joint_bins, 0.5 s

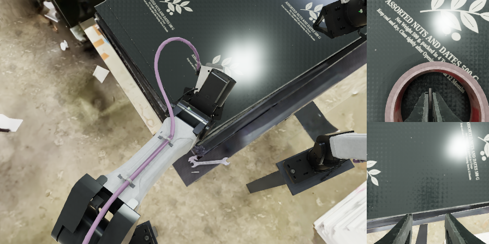R joints -12 74 90 -80 -6 -11, 272 -349 301, 45 2 -89, 2 -100 -1, 29. L joints -59 103 74 -25 -15 -19, 278 -64 138, 52 -36 -78, -58 -82 -1, 4. Camera 25 106 814, 29 -12 -95, -39 -92 0

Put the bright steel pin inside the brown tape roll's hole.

128 128 128 128 128 128 86 128 128 129 127 129 127 44
